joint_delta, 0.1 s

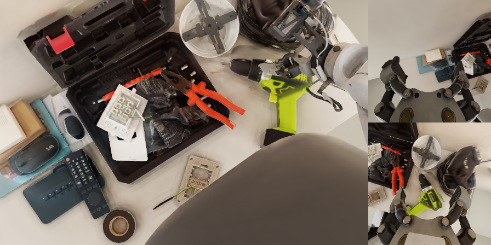R joints -105 -77 116 -134 -57 -22 70, 358 -320 172, 70 19 -69, 26 -97 0, 117. L joints 79 -53 -112 -124 36 -5 -76, 458 350 343, 79 -21 -58, -25 -97 1, 121. Camera 193 18 1012, 16 -10 -98, -54 -84 0

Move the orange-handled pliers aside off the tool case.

R582531341504426605602483
